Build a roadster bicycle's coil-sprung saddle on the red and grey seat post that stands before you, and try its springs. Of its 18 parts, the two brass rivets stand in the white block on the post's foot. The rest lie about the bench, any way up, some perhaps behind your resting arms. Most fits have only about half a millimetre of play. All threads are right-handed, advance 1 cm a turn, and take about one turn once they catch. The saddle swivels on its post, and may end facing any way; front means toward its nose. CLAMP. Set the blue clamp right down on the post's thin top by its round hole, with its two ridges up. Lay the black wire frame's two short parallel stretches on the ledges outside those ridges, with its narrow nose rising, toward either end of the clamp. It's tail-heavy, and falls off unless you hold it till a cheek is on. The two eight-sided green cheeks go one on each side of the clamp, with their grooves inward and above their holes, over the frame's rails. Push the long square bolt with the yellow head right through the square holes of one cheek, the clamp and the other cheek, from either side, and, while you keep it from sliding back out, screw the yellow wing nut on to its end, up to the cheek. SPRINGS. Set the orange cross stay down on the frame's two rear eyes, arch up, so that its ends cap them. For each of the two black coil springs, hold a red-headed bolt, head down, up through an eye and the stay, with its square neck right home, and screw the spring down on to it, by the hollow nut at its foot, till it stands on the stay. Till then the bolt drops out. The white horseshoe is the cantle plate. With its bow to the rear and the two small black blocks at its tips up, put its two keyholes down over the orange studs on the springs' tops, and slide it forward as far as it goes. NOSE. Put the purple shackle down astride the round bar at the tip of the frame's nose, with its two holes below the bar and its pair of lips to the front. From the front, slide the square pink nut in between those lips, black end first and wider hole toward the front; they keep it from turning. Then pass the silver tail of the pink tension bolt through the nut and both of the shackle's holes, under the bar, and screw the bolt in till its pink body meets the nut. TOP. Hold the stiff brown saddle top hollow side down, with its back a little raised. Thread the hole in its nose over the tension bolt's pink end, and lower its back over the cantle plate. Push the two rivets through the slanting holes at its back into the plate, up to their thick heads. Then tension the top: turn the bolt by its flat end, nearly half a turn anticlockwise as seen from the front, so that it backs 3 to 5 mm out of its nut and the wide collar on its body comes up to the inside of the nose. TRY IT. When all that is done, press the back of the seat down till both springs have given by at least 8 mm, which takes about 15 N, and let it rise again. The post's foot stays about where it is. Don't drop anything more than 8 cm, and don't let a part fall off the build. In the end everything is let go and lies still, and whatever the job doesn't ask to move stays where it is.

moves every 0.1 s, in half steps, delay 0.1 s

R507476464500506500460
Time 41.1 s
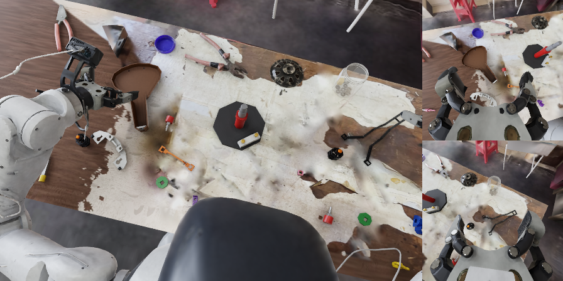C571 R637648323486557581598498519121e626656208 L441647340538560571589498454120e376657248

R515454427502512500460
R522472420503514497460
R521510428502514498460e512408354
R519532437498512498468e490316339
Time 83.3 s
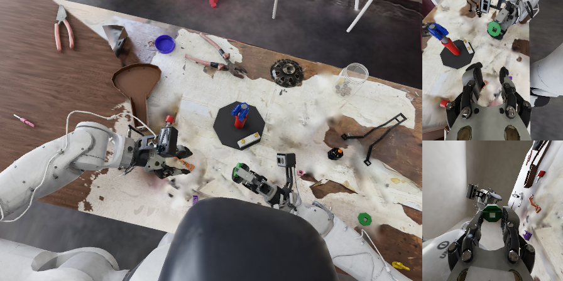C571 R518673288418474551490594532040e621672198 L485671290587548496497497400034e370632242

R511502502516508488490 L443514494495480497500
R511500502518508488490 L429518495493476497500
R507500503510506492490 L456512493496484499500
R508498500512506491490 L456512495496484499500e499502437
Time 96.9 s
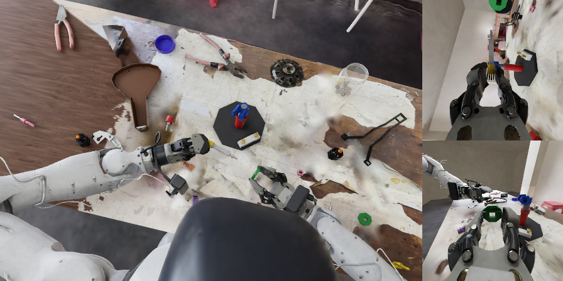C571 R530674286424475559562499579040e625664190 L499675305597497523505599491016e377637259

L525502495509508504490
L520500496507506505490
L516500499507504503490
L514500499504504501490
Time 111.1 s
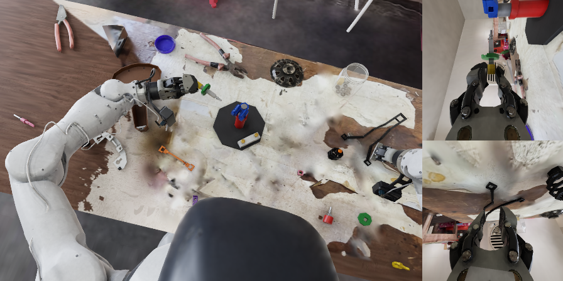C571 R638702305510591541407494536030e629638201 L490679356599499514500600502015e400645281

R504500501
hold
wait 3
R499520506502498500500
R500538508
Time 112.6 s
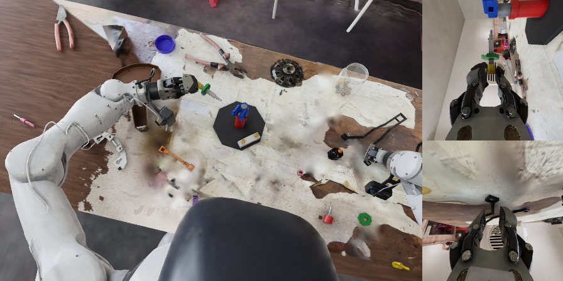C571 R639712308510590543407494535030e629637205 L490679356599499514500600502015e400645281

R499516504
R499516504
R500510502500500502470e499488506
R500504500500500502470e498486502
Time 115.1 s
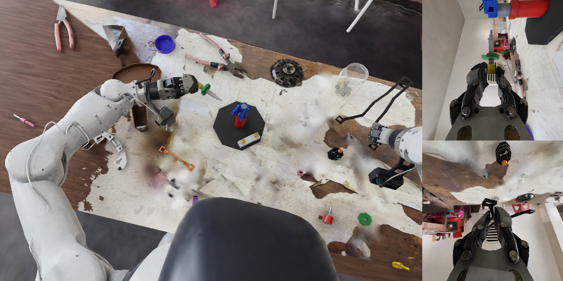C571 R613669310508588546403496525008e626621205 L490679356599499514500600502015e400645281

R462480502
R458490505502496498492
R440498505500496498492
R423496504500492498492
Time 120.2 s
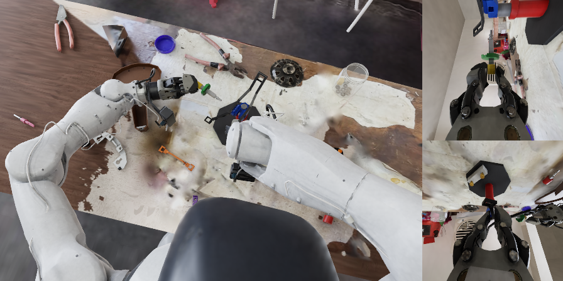C571 R521674316500589545401494512008e573584238 L490679356599499514500600502015e400645281

R503498503
R500498502
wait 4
R500504500
R500510500
R500514500e476490495
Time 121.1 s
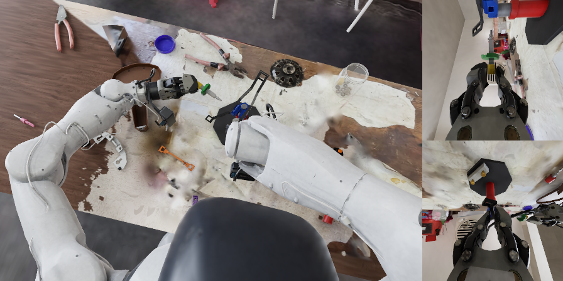C571 R522674317501589546401495512008e571583237 L490679356599499514500600502015e400645281

R502516498e470486492
R506512499
R504512499
R500510498
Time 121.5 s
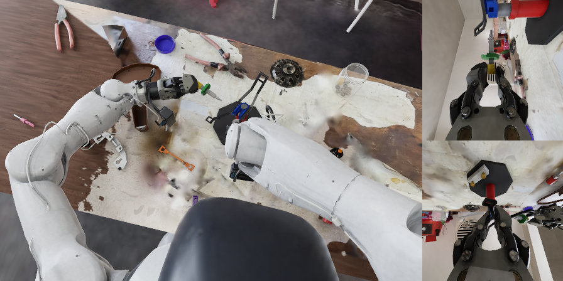C571 R522676317501589546401495512008e568582237 L490679356599499514500600502015e400645281

R500506498e489496498
R500504498e489496496
hold
hold
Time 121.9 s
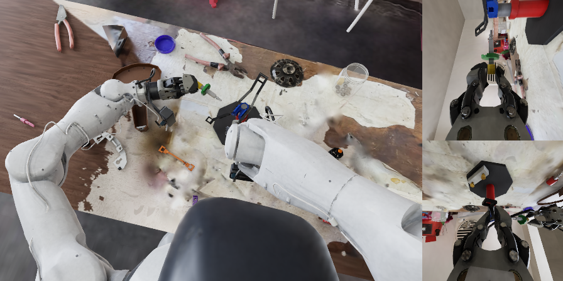C571 R522677317501589546401495512008e567581237 L490679356599499514500600502015e400645281

hold
L512500491502500498490
R500504498 L525500482
L519504484
Re484494493 L515502484
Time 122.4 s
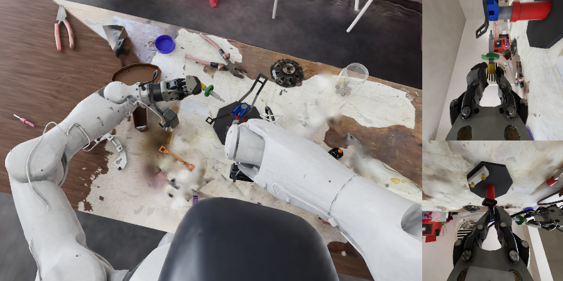C571 R522677317501589546401495512008e566581236 L493679354599498514501600503015e400645281

Re480492492 L515500486
L519500484
L510498492
L507498494500502500490
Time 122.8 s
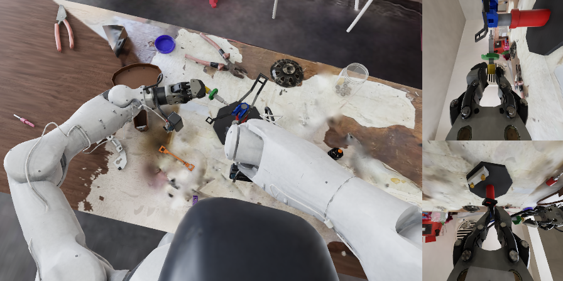C571 R522678317501589546401495512008e565581236 L496679351599498514501600503015e399645281

L507498494
L510500492
L512500491
Re487494495 L510498492
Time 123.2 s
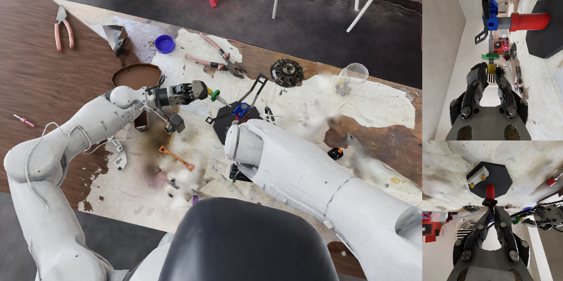C571 R522678317501589546401495512008e564580235 L498679350599498513501600503015e399645281

Re487494495 L510498492
L505498495
hold
hold
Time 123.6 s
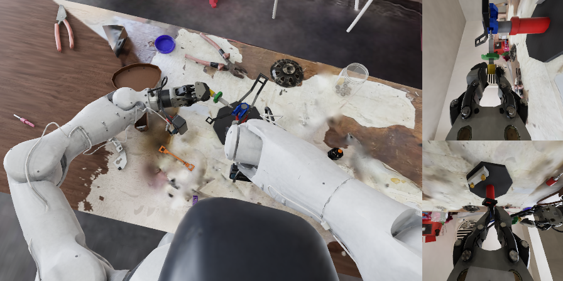C571 R522678317501589546401495512008e563580235 L500679349599498513501600503015e399644281

hold
L503498497
L509500494500502500490
L510500492
L507500494
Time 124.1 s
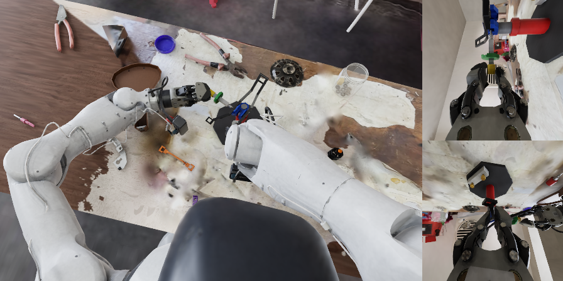C571 R522678317501589546401495512008e563580235 L500679348599498512501600503015e399644281

L507500494
L509500494
L510500492
L507500494
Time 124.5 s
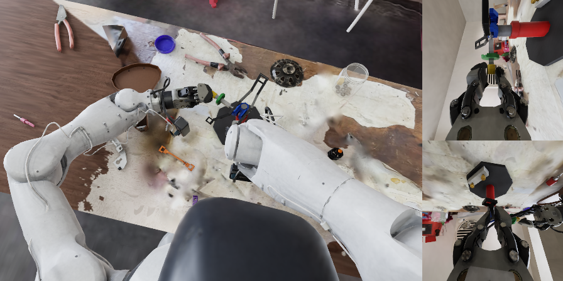C571 R522678317501589546401495512008e563580235 L502679347599498512501600503015e399644281

L507498494
L509498494
L510500492
L507500494
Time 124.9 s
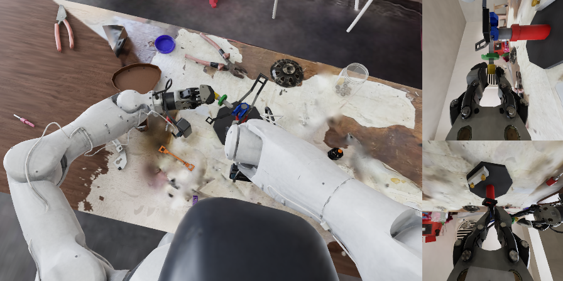C571 R522678317501589546401495512008e563580235 L504679346599498512501600503015e399644281

L507500494
L509498494
L510500492
L507500494
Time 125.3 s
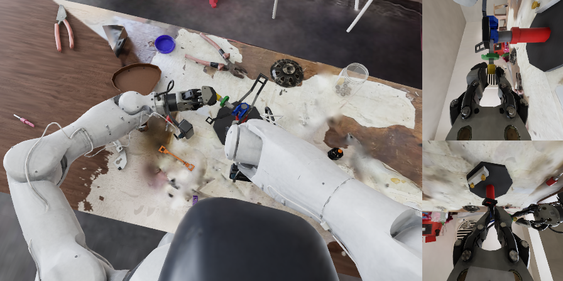C571 R522678317501589546401495512008e563580235 L505679345599498512501600503015e399644281

L507500492
L509498492
L510498492
L505500495
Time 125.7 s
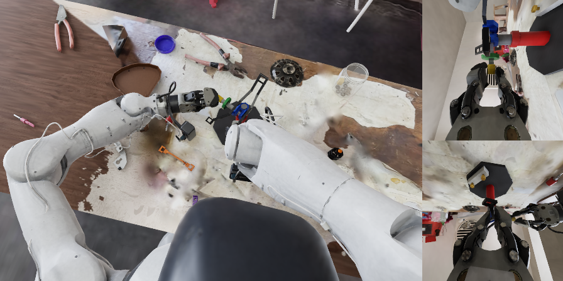C571 R522678317501589546401495512008e563580235 L507679344599498512501600503015e399644281

L507500494
L509498494
L510498492
L507498494
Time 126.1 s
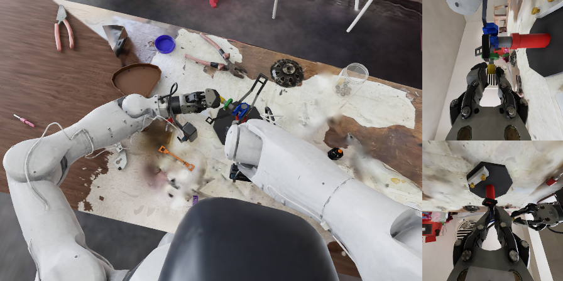C571 R522678316501589546401495512008e563580235 L508679343599498512501600503015e399644281

L507498494
L510500492
L512500489
L509498492
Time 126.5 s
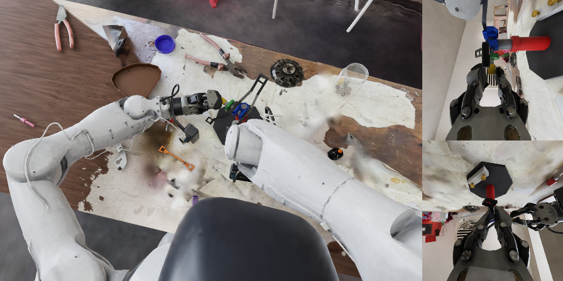C571 R522678317501589546401495512008e563580235 L509679342599498512501600503015e399644281

L509498494
L510498492
L512498491
L509498494
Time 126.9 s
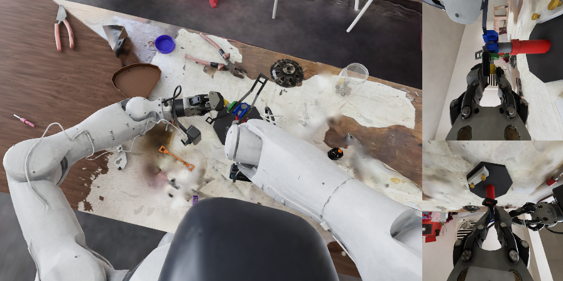C571 R522678317501589546401495512008e563580235 L511679340599498512501600503015e399644281

L509498494
L510498492
L512498489
L509498492
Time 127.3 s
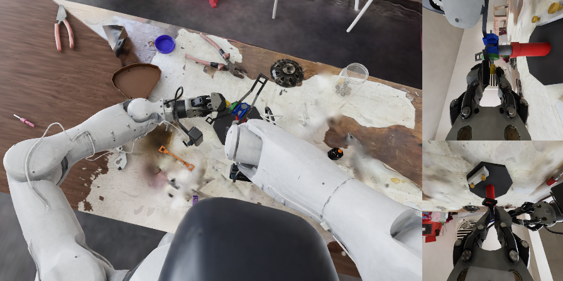C571 R522678316501589546401495512008e563580235 L512679339599498513501600503015e400644281

L509498494
L512498491
L514498489
L509498492
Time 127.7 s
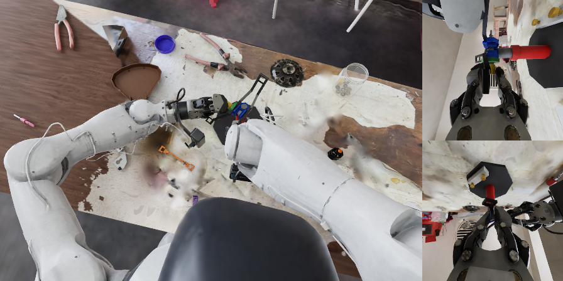C571 R522678316501589546401495512008e563580235 L514679338599498512501600503015e400644282

L505498497
hold
hold
hold
hold
hold
L503500497
L503500497
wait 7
L502500498
L500500498
hold
hold
hold
hold
hold
L500500500
hold
hold
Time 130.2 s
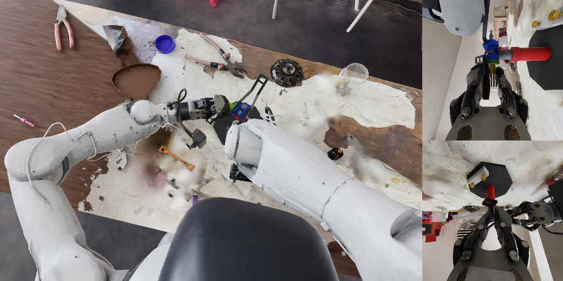C571 R522678317501589546401495512008e563580235 L514679338599498512501600503015e400644282

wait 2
R500500500500500500516
R500500500500500500516
R498498502500500500513
R497496503
